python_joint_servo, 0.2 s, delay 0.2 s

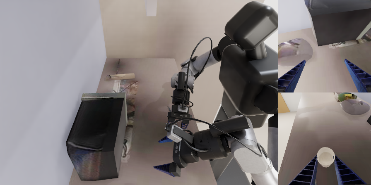R joints -43 -31 47 -115 -58 51 -103, 321 143 58, 15 86 -49, 99 -17 1, 39. L joints -14 46 29 -131 58 88 83, 441 320 192, 79 -21 -58, -25 -97 1, 103. Camera 516 651 759, -1 -77 -64, -100 0 0
right.servo_j([-0.753, -0.540, 0.813, -2.009, -1.006, 0.896, -1.793])
right.gripper.move(0.039)
left.servo_j([-0.250, 0.810, 0.511, -2.291, 1.019, 1.533, 1.443])
left.gripper.move(0.103)

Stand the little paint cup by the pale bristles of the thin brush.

right.servo_j([-0.718, -0.534, 0.842, -1.957, -1.006, 0.844, -1.848])
right.gripper.move(0.035)
